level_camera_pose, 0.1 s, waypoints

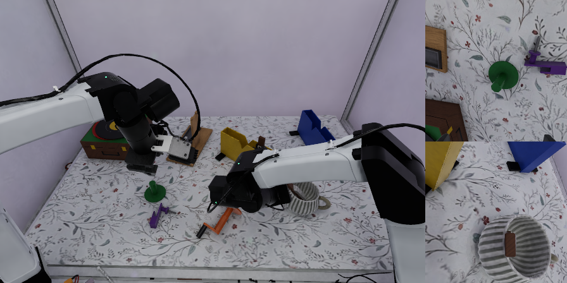R 172 537 417, 54 60 60, 82 -54 -20, 29. L -159 440 434, 4 96 29, -17 29 -94, 65. Camera 654, -1 65 76, 100 2 0
R543634354554560560582446480029 L460610359504596529483529406065

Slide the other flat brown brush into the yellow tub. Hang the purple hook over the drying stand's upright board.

R544633354556555562579443479030 L454601345502594534432526431066
